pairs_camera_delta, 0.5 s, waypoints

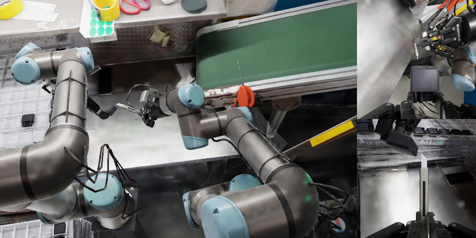R -132 -22 1170, -57 15 81, 20 -93 31, 12. L -268 -14 1100, 68 63 36, 42 7 -91, 36. Camera 1190, 0 -52 -85

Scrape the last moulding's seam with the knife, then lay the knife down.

R: position x=-8 y=+2 z=+9 rotation rx=+0.1 ry=+0.0 rz=+0.0 grip=-12 | L: position x=+0 y=+1 z=+0 rotation rx=+0.0 ry=-0.4 rz=+0.0 grip=-36
